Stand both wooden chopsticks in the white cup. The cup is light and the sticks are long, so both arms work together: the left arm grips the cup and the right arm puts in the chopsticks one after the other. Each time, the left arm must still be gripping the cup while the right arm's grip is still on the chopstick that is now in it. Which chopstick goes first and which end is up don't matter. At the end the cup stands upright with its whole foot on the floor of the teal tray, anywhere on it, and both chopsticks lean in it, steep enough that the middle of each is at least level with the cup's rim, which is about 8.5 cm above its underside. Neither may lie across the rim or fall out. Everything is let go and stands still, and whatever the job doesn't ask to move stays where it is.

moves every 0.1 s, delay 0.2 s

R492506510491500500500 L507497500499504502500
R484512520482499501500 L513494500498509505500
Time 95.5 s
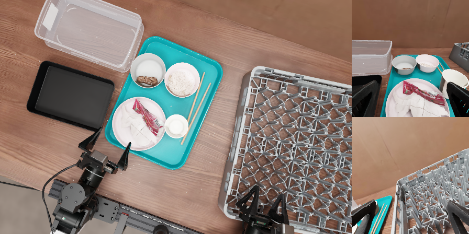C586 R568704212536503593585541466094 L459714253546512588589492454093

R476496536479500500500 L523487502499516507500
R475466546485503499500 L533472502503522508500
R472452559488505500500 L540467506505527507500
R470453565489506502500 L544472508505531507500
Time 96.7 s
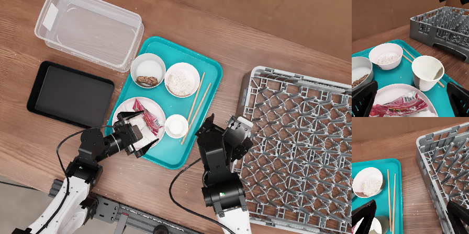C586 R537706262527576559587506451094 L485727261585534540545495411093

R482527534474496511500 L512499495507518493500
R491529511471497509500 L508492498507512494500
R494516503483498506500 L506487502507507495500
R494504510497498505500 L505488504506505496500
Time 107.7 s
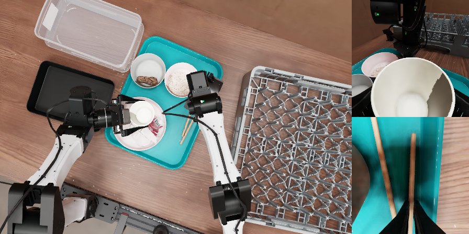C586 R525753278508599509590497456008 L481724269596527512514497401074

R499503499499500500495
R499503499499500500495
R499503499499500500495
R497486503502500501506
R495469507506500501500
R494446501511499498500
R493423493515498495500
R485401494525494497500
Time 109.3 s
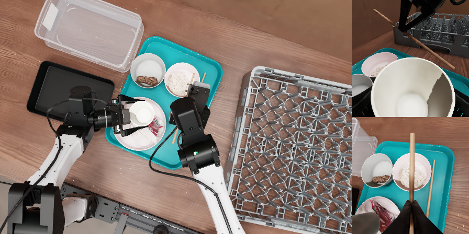C586 R509712278495579561597519483006 L481724269596527512514497401074

R474400491535481502500
R466409489535481502500
R461417488535481503500
R456435487531484502500
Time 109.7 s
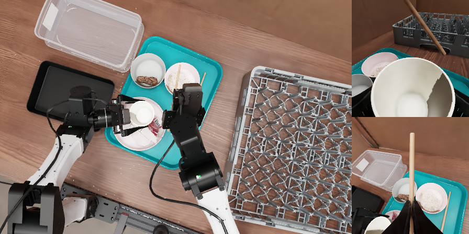C586 R501689280480552583597525508006 L481724269596527512514497401074

R456448486527486501500
R465466487521490500500
R474485490516493499500
R488507493509497498500
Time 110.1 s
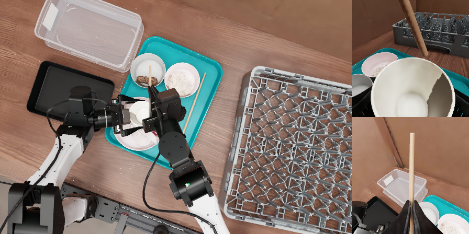C586 R485675280463523590592522532006 L481724269596527512514497401074

R497516494505499499500
R502513494505500500500
R502510494505500500500
R502509494505500500500
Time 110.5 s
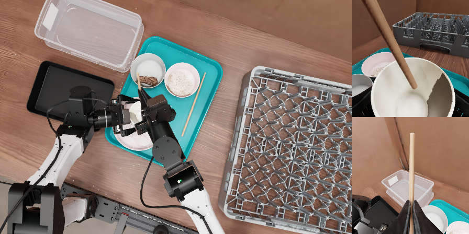C586 R480684279459518589591519538006 L481724269596527512514497401074

R502509494505500500500
R502509494504501501500
R501508494504501501500
R501506495504500501500
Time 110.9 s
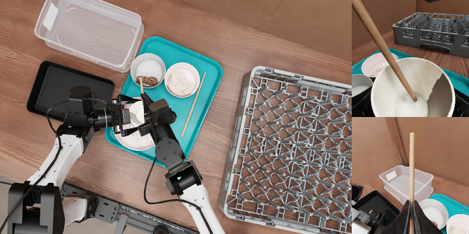C586 R481695278459518589591518538006 L481724269596527512514497401074

R501507495504500501500
R501505496 L501497498
R501504497 L501496497
R501502497 L502495497500502497500
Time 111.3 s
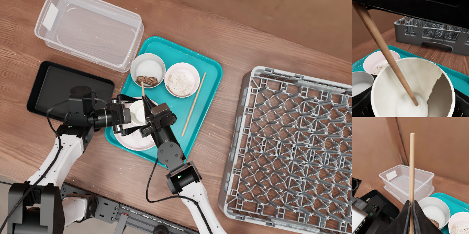C586 R481699277458513590590519539006 L481725270595529514516497401074

R501502497 L502495497500502497500
R501502497 L502495497500502497500
R501502496 L501495497500502497500
R501502496 L501496497500502497500
R501502496 L501496497500502497500
R501502497 L501496498
R500502498 L501497499
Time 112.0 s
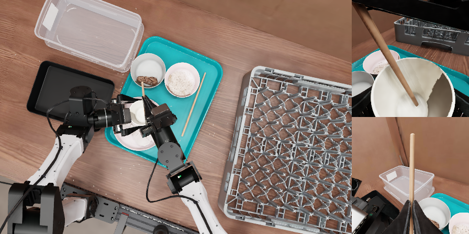C586 R481699277458512590590519539006 L481725270595529514515497401074

R500502498
R500503498
R500503498
R500504499
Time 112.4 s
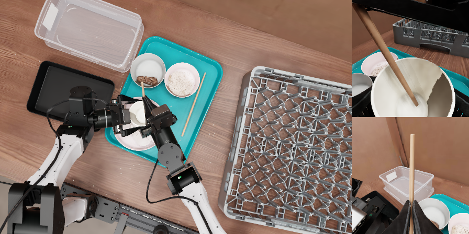C586 R481699276458511590590518539006 L481725269595527512514496401074

R500504499
R500504500
R500500500499500499514
R500495500500500500513
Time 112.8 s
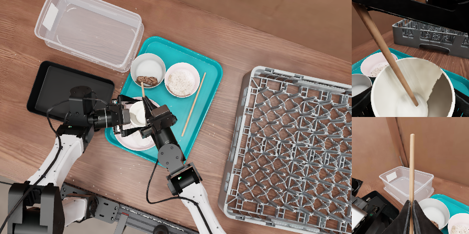C586 R481698276458511590590518539006 L481724269596527512514496401074

R508482488501501502508 L499504501
R516451480507502506500 L497509504499496505500
R533422482507506509500 L497509505499496506500
R545395491508510513500 L497509505499496505500
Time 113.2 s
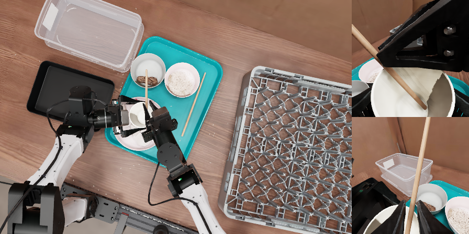C586 R482709272459524588591516538018 L482722268597522509510497401074

R549409503500514512500 L498508504499496505500
R552435511490517509500 L498506503500497504500
R540465516484518506500 L499504502500498503500
R531479519482519505500 L500502500
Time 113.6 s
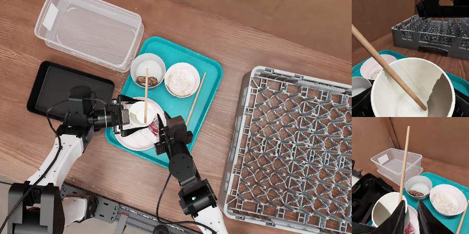C586 R495701265467539586594517528018 L481723269596525511513496401074

R524485524484520504500
R521494529484521504500
R521499531484521503500 L501500498
R521499533484521503500 L501500498
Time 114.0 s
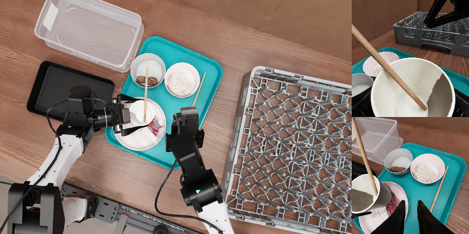C586 R504711264484571568599515507018 L481724270595527513515497401074

R521507536485521502500 L501500498
R520519538484521501500 L500500498
R517530534485519500500
R515534530488517499500
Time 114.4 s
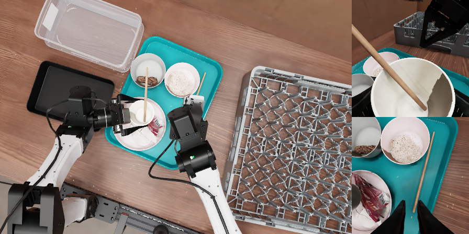C586 R511726266501592538599505486018 L481724270595527513515497401074

R511526529494513500500
R508518530500511501500
R505508535507508503500
R502502538511507504500
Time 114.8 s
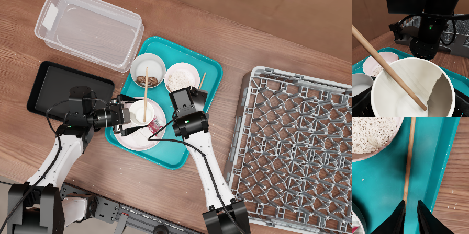C586 R516746266511599511596492475018 L481724270595527513515497401074

R501491536512506504500
R501489533512506504500
R502489530510506503500
R502489529510506503500
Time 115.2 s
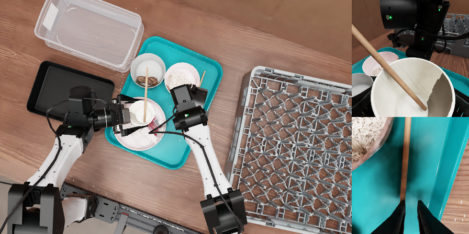C586 R516751268512599509596491473018 L481724270595528513515497401074

R503489528510506503500
R503489527510506503500
R504489521508505502500
R502490514505503502500
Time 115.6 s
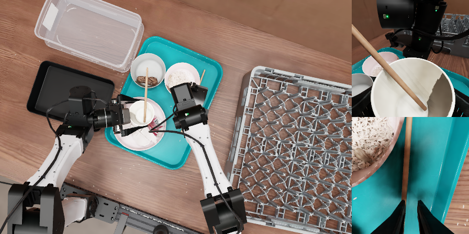C586 R516751271511599512596493471018 L481724270595527513514497401074

R500490509504501501500
R498492506503500501500
R498494503
R499494502
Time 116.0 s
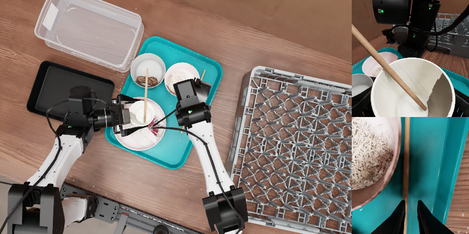C586 R517750275510598515594496467018 L481724270595527513514497401074

R499495502
R499495501
R499496501
R499496501
R499496501
R499496501
R499497500
R500497500
R500497500
R500497500
R500497500
R500497500
R500497500
R500498500
R500498500
R500498500
R500498500
R497498500501502501500
R495499499501504502500
R496502499500504502500
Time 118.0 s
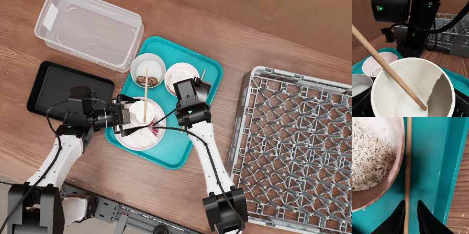C586 R517749275509598516594497467018 L481724270595527513514497401074

R498506499500504501500
R499510499499503501500
R500513498
R500518498
